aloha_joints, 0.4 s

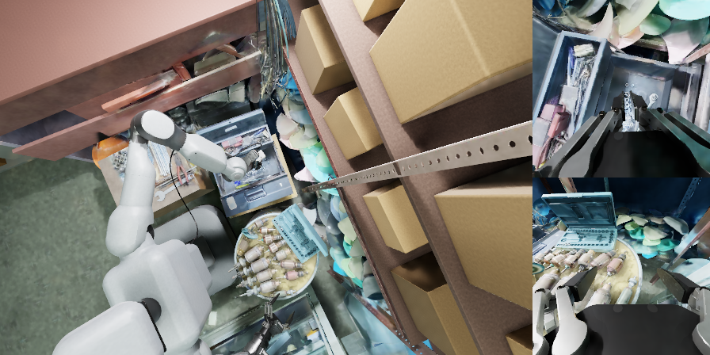R joints -115 79 72 134 20 -30 -40, 300 -323 133, 79 22 -58, 25 -97 -3, 100. L joints -30 -34 104 -103 -131 1 -42, 485 328 -16, 39 11 -91, 21 -98 -2, 10. Camera 427 138 1230, 3 7 -100, 90 -44 0
[-0.517, -0.587, 1.807, -1.800, -2.286, 0.021, -0.733, 0.10, -2.008, 1.372, 1.264, 2.346, 0.351, -0.527, -0.701, 1.00]

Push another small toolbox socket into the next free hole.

[-0.714, -0.432, 1.715, -2.021, -2.079, 0.519, -0.656, 0.03, -2.008, 1.372, 1.264, 2.346, 0.351, -0.527, -0.701, 1.00]
